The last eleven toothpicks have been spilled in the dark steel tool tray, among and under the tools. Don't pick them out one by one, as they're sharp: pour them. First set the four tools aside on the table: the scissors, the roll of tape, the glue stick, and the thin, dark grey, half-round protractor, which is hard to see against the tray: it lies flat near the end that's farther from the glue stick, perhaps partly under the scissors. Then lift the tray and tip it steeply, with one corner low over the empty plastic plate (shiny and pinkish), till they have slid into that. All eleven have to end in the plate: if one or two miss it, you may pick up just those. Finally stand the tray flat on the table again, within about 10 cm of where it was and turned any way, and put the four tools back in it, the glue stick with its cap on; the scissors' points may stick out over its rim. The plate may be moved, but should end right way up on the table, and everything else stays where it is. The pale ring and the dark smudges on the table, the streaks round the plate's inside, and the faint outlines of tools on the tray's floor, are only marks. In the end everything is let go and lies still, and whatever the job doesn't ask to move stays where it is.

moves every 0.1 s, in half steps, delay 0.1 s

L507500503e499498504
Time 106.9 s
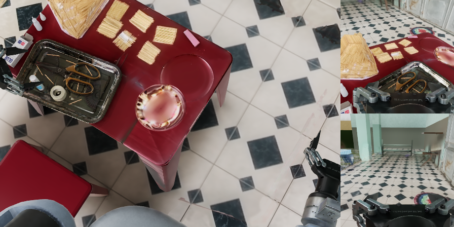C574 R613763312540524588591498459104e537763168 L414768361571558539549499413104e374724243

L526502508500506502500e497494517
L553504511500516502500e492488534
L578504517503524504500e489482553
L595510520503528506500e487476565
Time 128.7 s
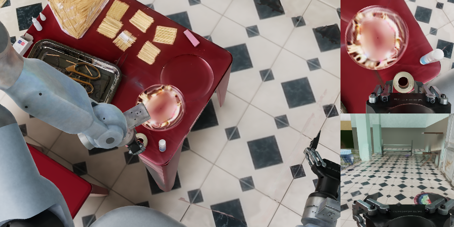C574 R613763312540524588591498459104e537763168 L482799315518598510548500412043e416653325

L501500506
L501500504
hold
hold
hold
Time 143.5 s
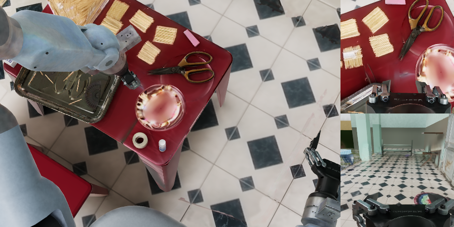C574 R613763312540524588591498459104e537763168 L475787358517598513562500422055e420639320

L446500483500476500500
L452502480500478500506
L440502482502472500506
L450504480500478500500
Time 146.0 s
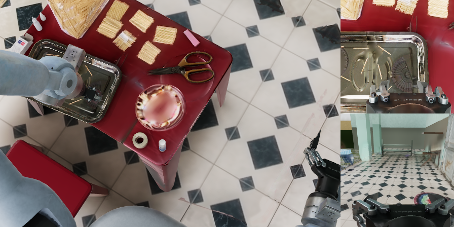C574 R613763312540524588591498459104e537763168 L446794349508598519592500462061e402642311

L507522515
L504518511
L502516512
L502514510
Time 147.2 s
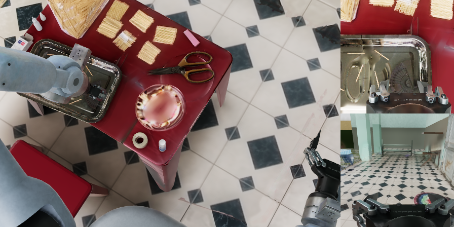C574 R613763312540524588591498459104e537763168 L448800353508598519592500462062e403648316

L500500500
L498492498
L498492498
L500496500
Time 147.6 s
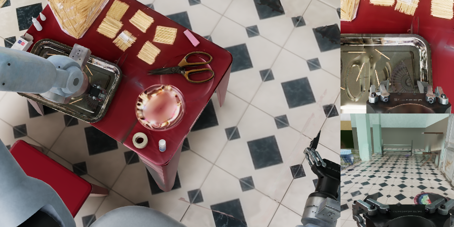C574 R613763312540524588591498459104e537763168 L448800353508598519592500462062e403648316

L498500498
L498498498
L498498498500502500477
L500498498500502500477
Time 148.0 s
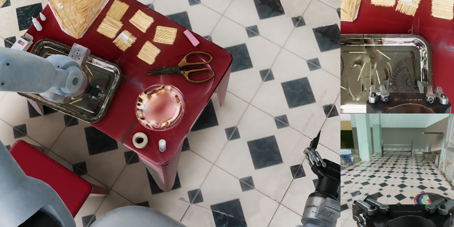C574 R613763312540524588591498459104e537763168 L447799353508598519592500462059e403647315

L500500498498500500483
L502500500498500500489
L500500502500500500495
hold
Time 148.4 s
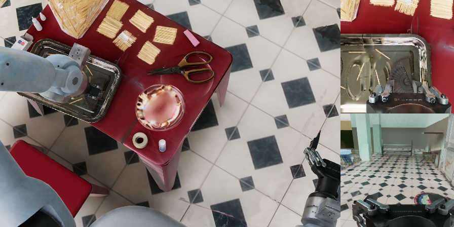C574 R613763312540524588591498459104e537763168 L447799352508598519592500461040e403647315

hold
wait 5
L500500500500500500522
L500500500500500500522
L500500498500500500516
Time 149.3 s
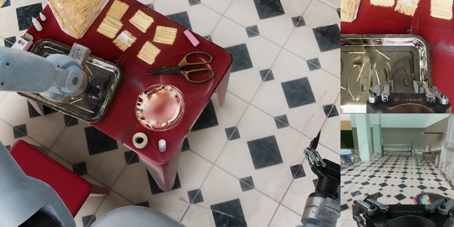C574 R613763312540524588591498459104e537763168 L447799353508598519592500461051e403647315

hold
hold
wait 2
L502462500
L500424500
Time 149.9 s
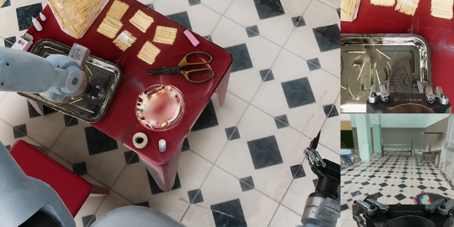C574 R613763312540524588591498459104e537763168 L447798352508598519592500462061e403646315

L502438498
L496474490
L493496481
L496496487
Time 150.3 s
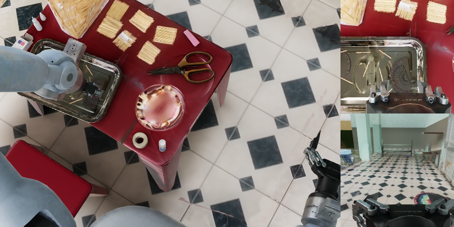C574 R613763312540524588591498459104e537763168 L446789351508598519592500462061e401639310

L496496489
L494494487
L496496490
L499496496
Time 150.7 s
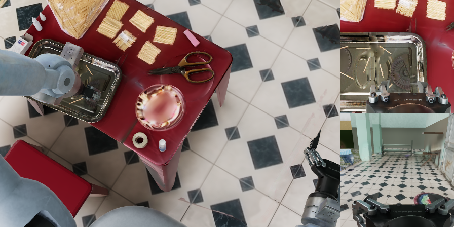C574 R613763312540524588591498459104e537763168 L445789348508598519592500462061e401638308

hold
hold
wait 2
L502516514
L506530521500496500500
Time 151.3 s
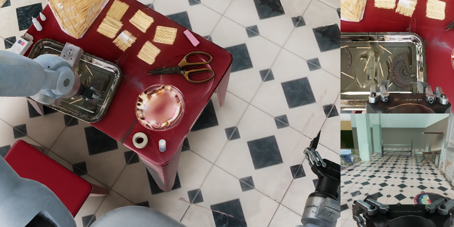C574 R613763312540524588591498459104e537763168 L445789348508598519592500461061e401638308

L504534524
L503520516
L500518510
L501520508
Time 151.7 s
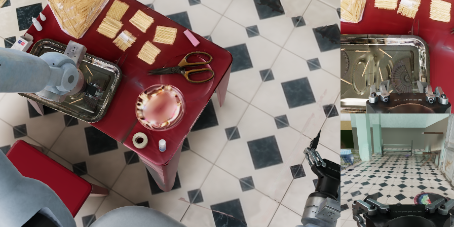C574 R613763312540524588591498459104e537763168 L446794352508598519593500463061e401643312

L501520506
L499516506500498502500
L499516506
L501516506
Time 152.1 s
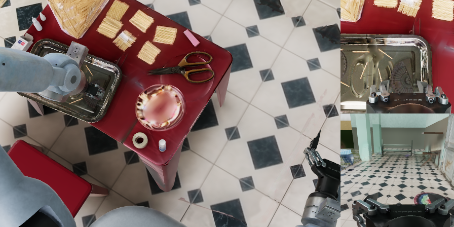C574 R613763312540524588591498459104e537763168 L446797353507598519593501463061e402646314

L501516506
L501512504
L498508502500498500477
L498504502500498500477
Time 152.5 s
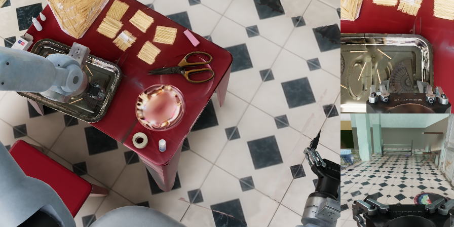C574 R613763312540524588591498459104e537763168 L447799353507598519593501463058e402648315

L498502502500498500484
L498500502500498500489
L498500502500500500489
L500502502500500500489
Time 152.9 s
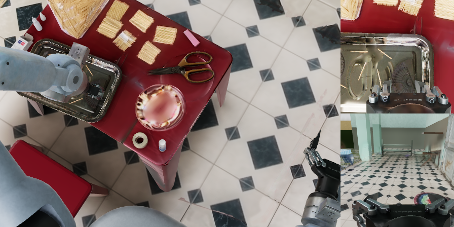C574 R613763312540524588591498459104e537763168 L447800353507598519593500464050e402648315

L498502502
L500500500
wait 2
L503464493
L508430488
L529440471502502498490
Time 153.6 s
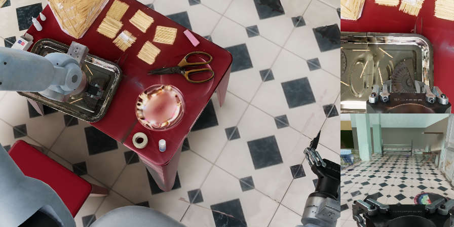C574 R613763312540524588591498459104e537763168 L447794352507598518594500465050e402645313

L540470450502504500490
L537492443
L543494446500506498490
L545496444500506498490
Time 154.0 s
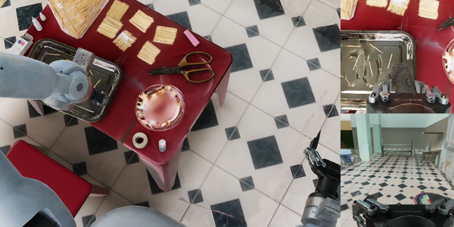C574 R613763312540524588591498459104e537763168 L453790345507598519593501463050e402641311

L544500436498506500490
L546504437
L544506440498506500490
L539506447498506498490
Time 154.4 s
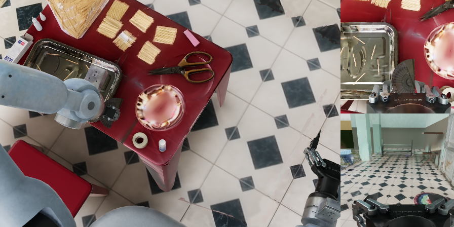C574 R613763312540524588591498459104e537763168 L461790334507598519592501461050e404642313

L525504467
L511516482
L507526491
L503528493
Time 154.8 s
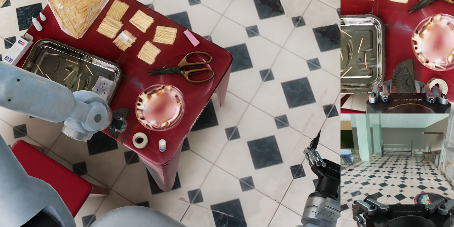C574 R613763312540524588591498459104e537763168 L465793328508598518591500460050e406645316

L504522497
L504516499
L504514499
L504514497
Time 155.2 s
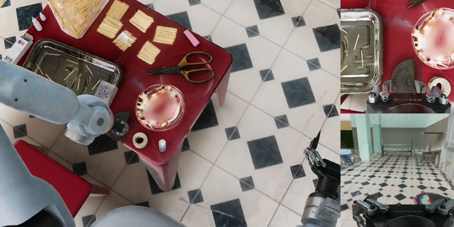C574 R613763312540524588591498459104e537763168 L465797327508598518591500460050e408649319

L504514497
L504512499
L502508502
hold
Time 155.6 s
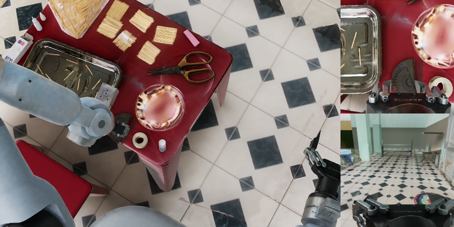C574 R613763312540524588591498459104e537763168 L465800327508598518591500460050e410651321

hold
L504498501
L504498501
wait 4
L500500500500502500514
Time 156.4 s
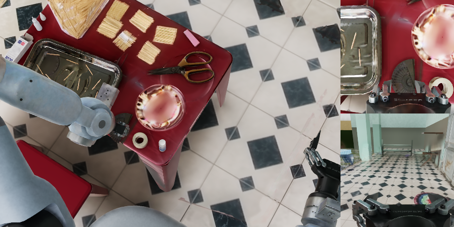C574 R613763312540524588591498459104e537763168 L466800327508598518591500459050e410651321

L500500500500502500512
L500500498500500500509
hold
hold
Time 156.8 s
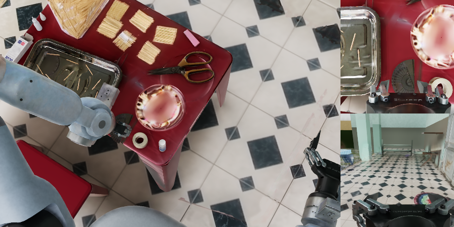C574 R613763312540524588591498459104e537763168 L466800327509598519591500459061e410650321

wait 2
L496460499500502502500
L492418501
L481422507509510503500
L465448510515518505500
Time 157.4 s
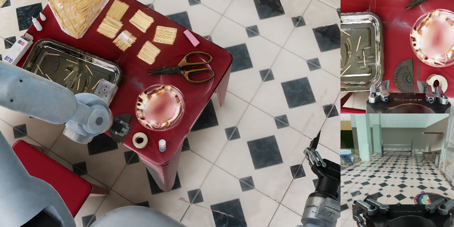C574 R613763312540524588591498459104e537763168 L464791327508598519590502456061e407644316

L444478504516524511493
L438488507518528513493
L434496503517528513491
L433498501517528513494
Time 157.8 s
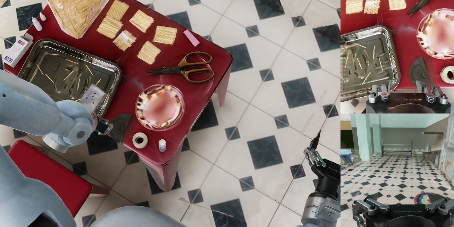C574 R613763312540524588591498459104e537763168 L454786329505595531580515441055e407635311

L432498504517528515493
L429498502517528515495
L429498502517528515493
L425500499517528515495
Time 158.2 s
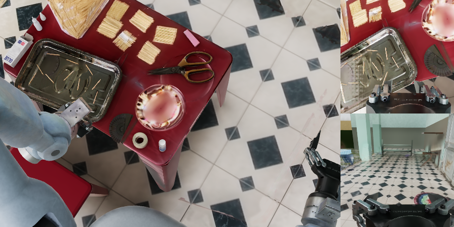C574 R613763312540524588591498459104e537763168 L442784332505590543563531429047e412632311

L427500500517528515493
L423502501517526515495
L426502505517528515493
L423502503517528517495
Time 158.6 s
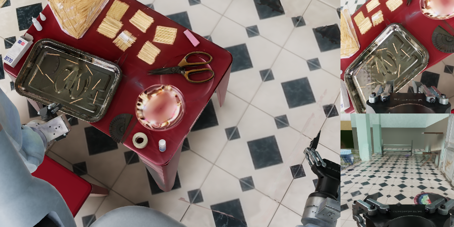C574 R613763312540524588591498459104e537763168 L428784333509583555540548422038e415635315

L423502503517526515493
L423502503517526515495
L426502505519528515493
L432506504519528515495
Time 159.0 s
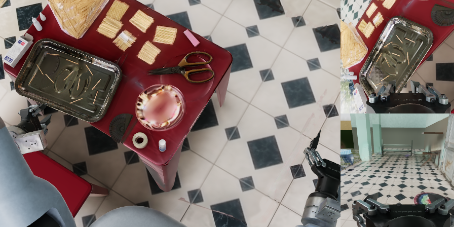C574 R613763312540524588591498459104e537763168 L417783335513576563521560423031e413641318

L447512501517528515494
L465516500517528515500
L491524497519528515500
L510530496517526513500e435546475
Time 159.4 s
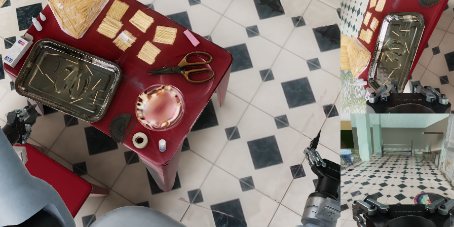C574 R613763312540524588591498459104e537763168 L409785335520569570498571430025e406650318

L516522497511516506500e447528473
L513512504509510505500
L514512502509510505500
L516512501507510503500
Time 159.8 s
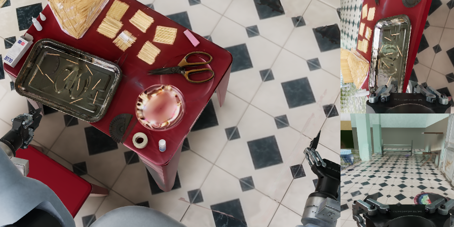C574 R613763312540524588591498459104e537763168 L412789334525565572486576437025e397657314

L512512498505508503500
L510510500505508503500e472512480
L510512496505506503500e470512477
L506508501507506503500
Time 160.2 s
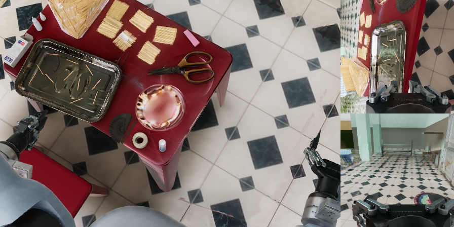C574 R613763312540524588591498459104e537763168 L415791334528563573480578441025e393660312

L506506501504504501500
L503504504
hold
hold
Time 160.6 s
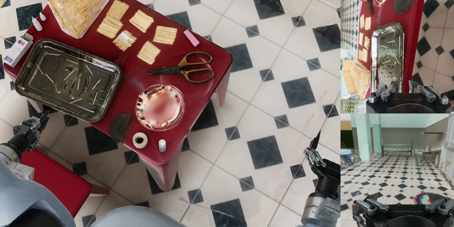C574 R613763312540524588591498459104e537763168 L416792334529561574478579443025e390662310

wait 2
L504512511
L508522523
L511520531
L511516531
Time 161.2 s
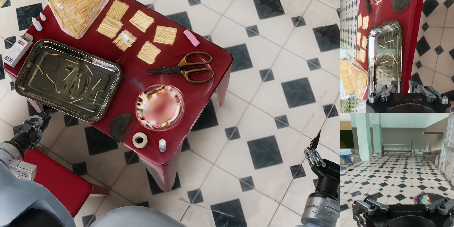C574 R613763312540524588591498459104e537763168 L416795336529562573478579442025e388663309

L511510529
L511504527
L510502525
L508502523
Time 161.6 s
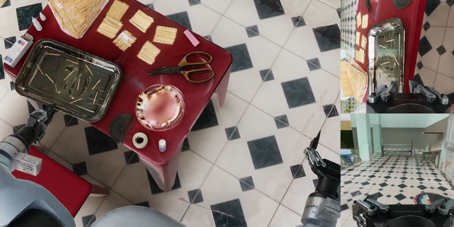C574 R613763312540524588591498459104e537763168 L419798341529562573478579443025e387664308

L505502515
L501500508
L500504500500500500485
L497508496500500500485
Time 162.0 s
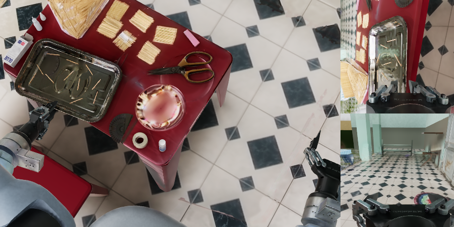C574 R613763312540524588591498459104e537763168 L419798343529561573478579443021e386665307

L497506496500500500480
L498502498500500500488
L500502498500500500493
L500502498500500500493
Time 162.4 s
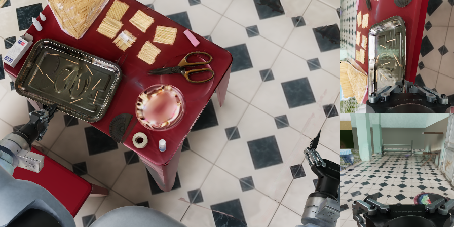C574 R613763312540524588591498459104e537763168 L419799342529561574478579443008e386665307

L498502498500500500493
L498482498504500499493
L500462498508500497493
L502450498510500496493
L502448500510500496494
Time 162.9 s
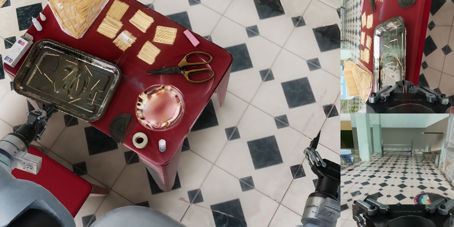C574 R613763312540524588591498459104e537763168 L419794342530558576479582446007e387664308

L502448500510500496494
L502446502511500496495e506476497
L505466503508500497495e497484492
L505484505
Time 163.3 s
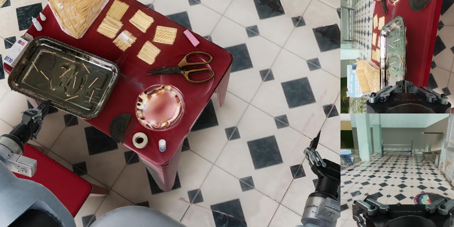C574 R613763312540524588591498459104e537763168 L418786342531553579481585451006e389660309

L503492506
L503494504
L503494504
L503494504
L503494504
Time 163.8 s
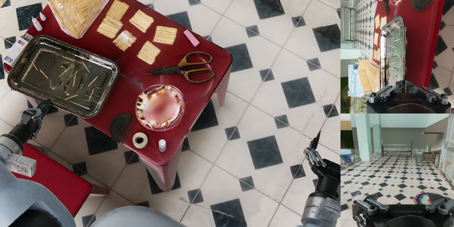C574 R613763312540524588591498459104e537763168 L419785342531552580481585451006e389659309

L502496502
hold
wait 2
L512494490500506502495
L523488480503514506495
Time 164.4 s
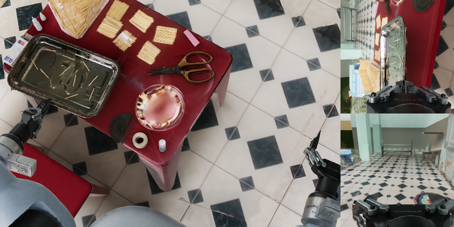C574 R613763312540524588591498459104e537763168 L419784342532552580481586452006e389659309

L527488479503518508495
L523492480501516508495
L524490488501518508495e501484496
L525490490501520508495e499482492
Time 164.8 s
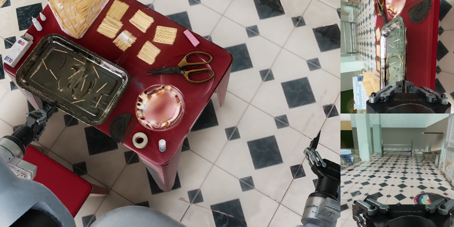C574 R613763312540524588591498459104e537763168 L425781339539551576471586457006e391657310

L521488503505520507495
L523488504505520507495
L520492509503522508495
L522492512503522508495
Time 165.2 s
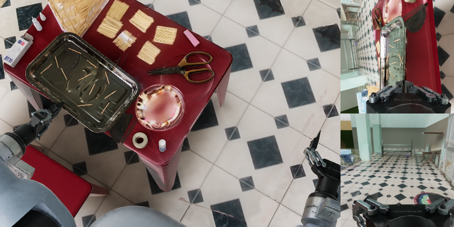C574 R613763312540524588591498459104e537763168 L430779338548551571461585465006e393653310

L520492519503522508495e513476502
L522492521501524506495e514474500
L522486531501524508495
L523486537502526512495
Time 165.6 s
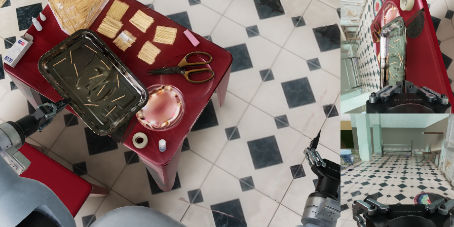C574 R613763312540524588591498459104e537763168 L435777341557553563452583473006e397648311

L532480545504528513495
L535480551503530516495
L542476554503532518495
L544474557505530519495
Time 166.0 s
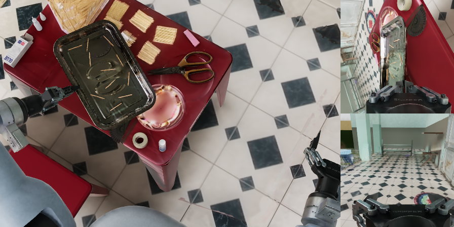C574 R613763312540524588591498459104e537763168 L441773349563559551439578485006e407640314

L529484538504518511495
L530486535504520511495
L537484538503526518495
L533480539506520513495
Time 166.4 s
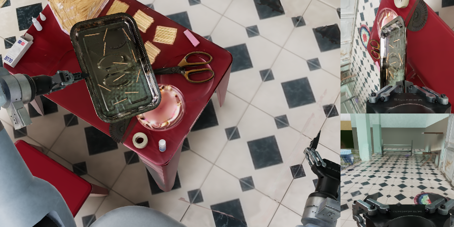C574 R613763312540524588591498459104e537763168 L448769357564564542430571497006e417633315

L530484533506518511495e526482498
L532486533505522515495e532482498
L545472547511528514495
L542474543512528512495
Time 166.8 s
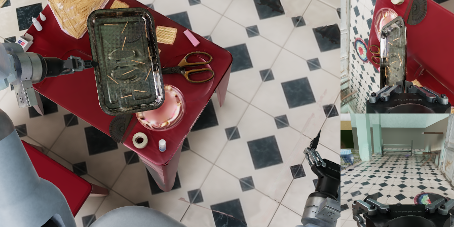C574 R613763312540524588591498459104e537763168 L455766364564569534424564512006e425628315

L534482535510526510495
L534484531510526510495
L536482530512526510495
L535482526512526510495
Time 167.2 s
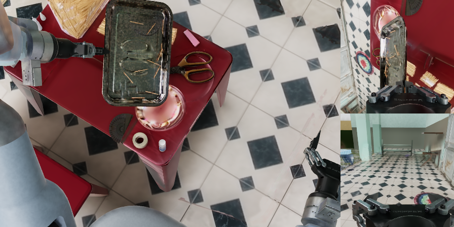C574 R613763312540524588591498459104e537763168 L463761371564572526424556533006e434626315

L534482522514524508495
L536482520514524508495
L537482516514524508495
L539482516514526508495
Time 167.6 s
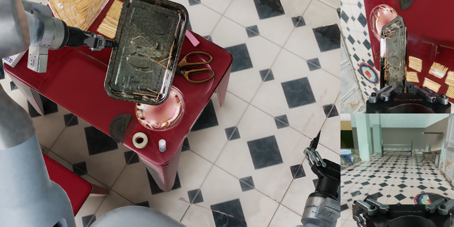C574 R613763312540524588591498459104e537763168 L470757374564574521428547551006e441624315

L539482512513526506495
L536484510513524506495
L524490508509514503495
L521492504509512503495
